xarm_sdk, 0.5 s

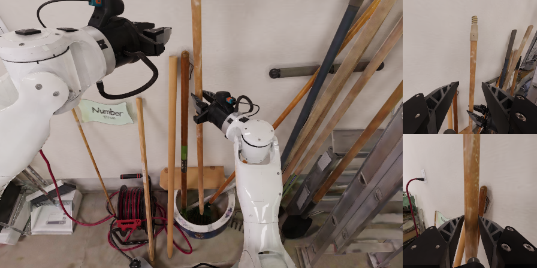R 638 -35 1022, 84 54 -5, 54 -84 -5, 26. L 552 51 1289, 79 -58 -21, -58 -81 7, 51. Camera 67 7 1551, 62 -6 -78, -9 -100 0
right.set_servo_cartesian([637.5, -34.6, 1021.7, -138.4, -85.8, -9.1])
right.set_gripper_position(249)
left.set_servo_cartesian([552.3, 51.2, 1288.9, 162.1, -76.9, -17.8])
left.set_gripper_position(490)

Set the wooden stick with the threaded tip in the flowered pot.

right.set_servo_cartesian([670.8, -45.7, 893.0, -143.7, -82.7, -6.9])
right.set_gripper_position(0)
left.set_servo_cartesian([551.4, 50.5, 1289.9, 163.4, -77.1, -19.3])
left.set_gripper_position(498)
